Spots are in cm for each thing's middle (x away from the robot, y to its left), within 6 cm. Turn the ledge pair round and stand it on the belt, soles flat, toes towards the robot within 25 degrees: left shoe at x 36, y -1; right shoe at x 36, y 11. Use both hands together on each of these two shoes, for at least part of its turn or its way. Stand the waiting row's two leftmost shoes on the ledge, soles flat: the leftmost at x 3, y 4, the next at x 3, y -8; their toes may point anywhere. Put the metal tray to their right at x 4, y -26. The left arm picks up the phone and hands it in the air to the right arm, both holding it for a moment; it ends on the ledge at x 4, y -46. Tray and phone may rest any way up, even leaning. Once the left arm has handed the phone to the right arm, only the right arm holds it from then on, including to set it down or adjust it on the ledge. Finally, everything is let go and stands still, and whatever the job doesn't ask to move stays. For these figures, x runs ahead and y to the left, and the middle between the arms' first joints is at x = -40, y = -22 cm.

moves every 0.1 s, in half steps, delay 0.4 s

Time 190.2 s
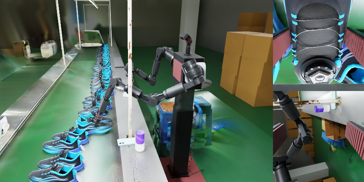C520 R490641691504526404499597526085e545670786 L420696595459591492520500402075e530644588

L500502500500500500511
L502500501500500500506
hold
hold
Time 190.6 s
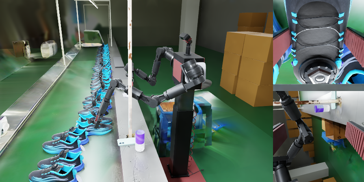C520 R490641691504526404499597526085e545670786 L420698596459591492520501402079e531644587

hold
L513474502
L524446505
L529428508
L534424508
L534420508e489486490
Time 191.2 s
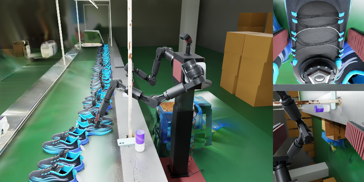C520 R490641691504526404499597526085e545670786 L421697595459591492520501402085e531644587

L534420508e486482488
L519452503
L504484502
hold
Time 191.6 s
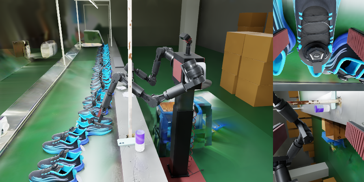C520 R490641691504526404499597526085e545670786 L428684596459591492521500402085e530643587

hold
hold
hold
L509502505501502498500e502502496
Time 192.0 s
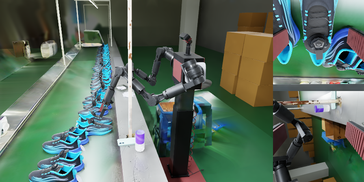C520 R490641691504526404499597526085e545670786 L430675597459591492520501402085e529642586

L532508516507506495500e508510488
L566516533513512488500e515520479
L600520546517520484500e523526469
L629518552517528480500e531532462
L654516549516534477500e536534455
L674514541512540477500e541534451
L689512526507544477500e543534450
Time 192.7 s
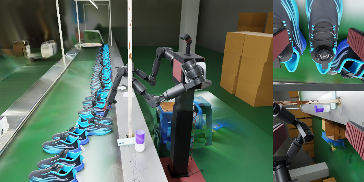C520 R490641691504526404499597526085e545670786 L443678604465594503512508401085e532645582

L689510508504546479500e544530453
L674508492500544482500e542526456
L649506481497540485500e536520464
L614504479496532489500e527514473
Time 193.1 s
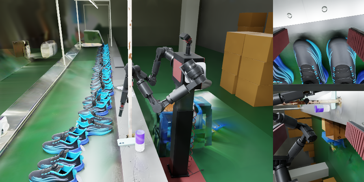C520 R490641691504526404499597526085e545670786 L473680613482597518490516402085e538650574

L568502485496518494500e518508482
L527502491499506497500e508504493
L506500496
L500500500
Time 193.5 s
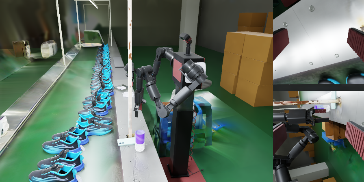C520 R490641691504526404499597526085e545670786 L506681611500598520464519409085e545655567

hold
hold
L495500484498498499500e501496489
L478500442499490497500e502488456
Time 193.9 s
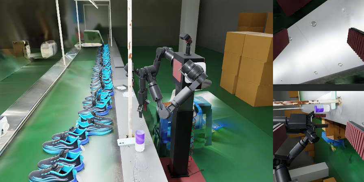C520 R490641691504526404499597526085e545670786 L512681610503598519460519410085e547656564

L460494388500480496500e509476417
L450482338503472495500e516460385
L448464310505468498500e526444370
L452442298507464504500e534432367
L460424305509466509500e541424375
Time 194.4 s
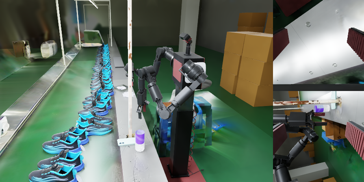C520 R490641691504526404499597526085e545670786 L509681602504598519463519409085e548654558

L471416326508470511500e543424394
L481422365507478513500e536436420
L491448417504486509500e524460454
L498478465503494504500e512484481
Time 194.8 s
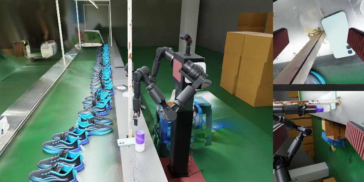C520 R490641691504526404499597526085e545670786 L499673565499597524483524404085e552643535

L499494493
hold
hold
hold
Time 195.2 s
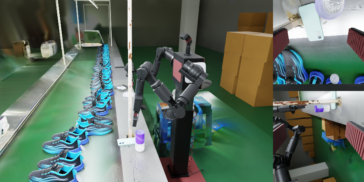C520 R490641691504526404499597526085e545670786 L496660542488596527494527404085e558632520

L490510506499496497500e492502507
L468538524499492488500e469506525
L440570548499486479500e442508547
L422592566494482472500e420506569
L415598571483482471500e407498585
L416590568475484474500e407490594
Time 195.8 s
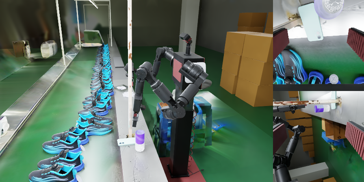C520 R490641691504526404499597526085e545670786 L495662542490596527496527404085e557632521

L425572554470486480500e417482593
L442548535471488487500e437480576
L463524519480494495500e462486548
L485508508492500498500e485494521
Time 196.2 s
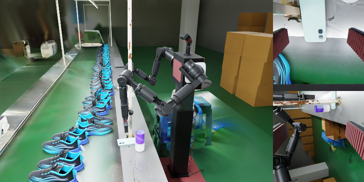C520 R490641691504526404499597526085e545670786 L477682555507598517516516402085e541632536

L496502503
hold
hold
hold
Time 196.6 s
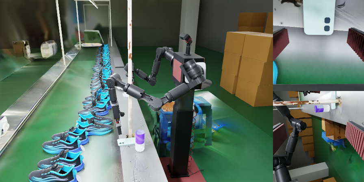C520 R490641691504526404499597526085e545670786 L469689561512599503521501402085e531630548

R498502495503500499500e494498499
R494510477507498499500e481492493
R490522453512494499500e466484483
R489534429519492498500e453476474
R488548413527492500500e440466467
R485564405534492504500e433456464
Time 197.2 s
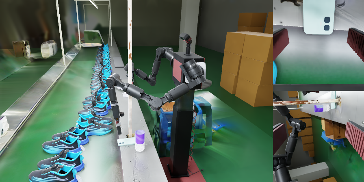C520 R490642689504528404499596528085e543669785 L469689561512599503521500402085e530630548

R479580409542492510500e426446460
R468590421549494518500e422436458
R454596441555498528500e422426460
R429594468558502536500e425420462
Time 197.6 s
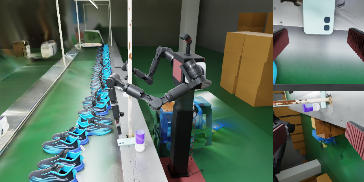C520 R487650675509542410498591542085e534664781 L469689561512599503521500402085e530630548

R401582497559506543500e430414465
R376558523558508550500e438412468
R357530544553510554500e444412474
R349498556546512555500e454418479
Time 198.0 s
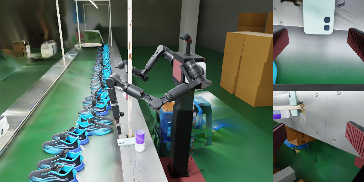C520 R479670661502572431486569571085e520651773 L469689561512599503521500402085e530630548

R353472560541510552500e463426484
R371456556533508546500e471436487
R400456546523508534500e479450492
R441470528512506520500e488470496
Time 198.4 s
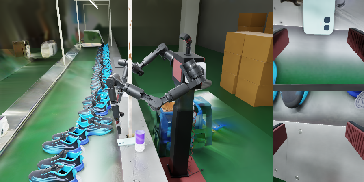C520 R454681666469588464475529592085e508634767 L469689561512599503521500402085e530630548

R477486511505502507500e495488497
R495496502
hold
hold
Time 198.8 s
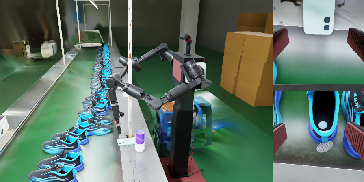C520 R430674676444581484477503597085e503623765 L469689561512599503521500402085e530630548

hold
R494510499
R487520500
R485526499
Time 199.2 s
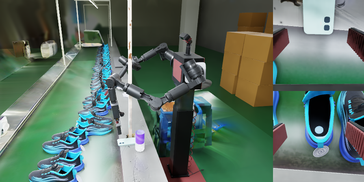C520 R428673677442580486477501597085e502621765 L469689561512599503521500402085e530630548

R485526499
R484526501
R484524501
R488520501
R489520499
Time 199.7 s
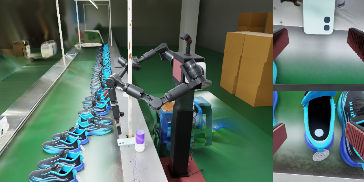C520 R426676677442580486477501597085e502622764 L469689561512599503521500402085e530630548

R485522499499500502500
R484524501
R484526501
R485526499
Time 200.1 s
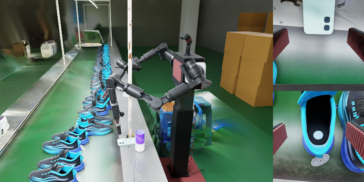C520 R423680677442580486477501597085e503623764 L469689561512599503521500402085e530630548

R485526499
R489518499
R487518498
R486522497
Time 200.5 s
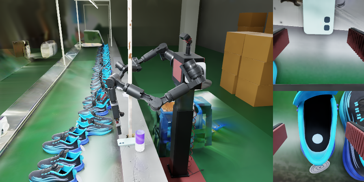C520 R419685677441579485477501597085e504624764 L469689561512599503521500402085e530630548

R484524496
R484524496
R484524496
R484524496
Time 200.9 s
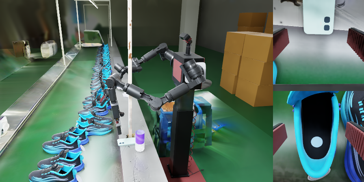C520 R416689676441579485477501597085e505624762 L469689561512599503521500402085e530630548

R488516496
R493510496
R495508497
R496506498500502500460
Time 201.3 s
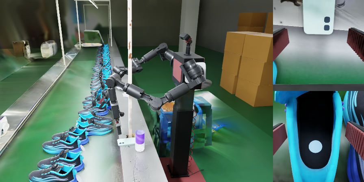C520 R413695676441580486477501597085e506624760 L469689561512599503521500402085e530630548

R498502499500502500460
R500500500502500501460
R500500500500500500460
R500500500500500500460
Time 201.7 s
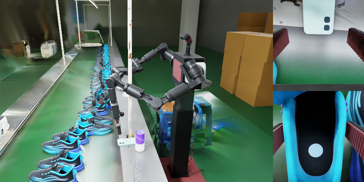C520 R411697675441580486478501597077e506624758 L469689561512599503521500402085e530630548

R500500500500500500460
R507468490
R514436480
R542426474500494504490
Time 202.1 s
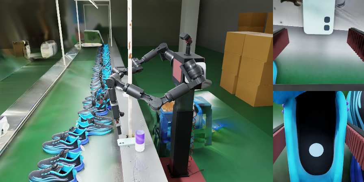C520 R411697675441580486478501598073e506623757 L469689561512599503521500402085e530630548

R567432474498488508490
R575442475498486508490
R570446477501488507490
R563448474501488507490
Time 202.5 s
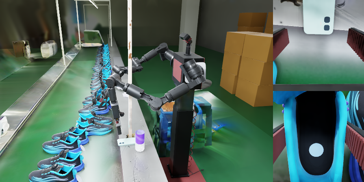C520 R414690673441580486478500597073e506622757 L469689561512599503521500402085e530630548

R557448471500488509490
R550452472502490510490
R547456470503492508490
R540458469503492508490
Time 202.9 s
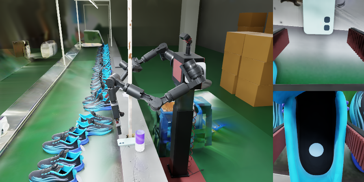C520 R429678669439577481469499595073e505624762 L469689561512599503521500402085e530630548

R535460466502492510490
R527464464502492510490
R523466464504492509490
R514470464504494509490
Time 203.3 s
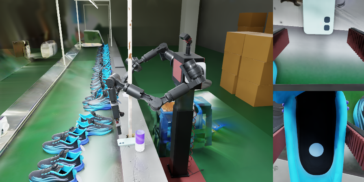C520 R439669663436574478464496593073e505623760 L469689561512599503521500402085e530630548

R510472462504494511490
R505482478502496505490
R502492492
hold
